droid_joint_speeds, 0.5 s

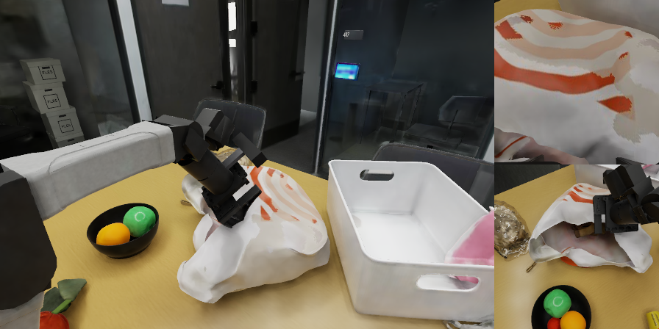R joints 0 108 106 -54 13 29, 453 -21 132, 54 -23 -81, -52 -85 -11, 74. Camera 72 -319 510, 74 49 -46, 54 -84 -2

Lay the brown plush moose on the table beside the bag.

[-0.01, 0.12, 0.16, -0.04, 0.07, 0.12, 0.00]
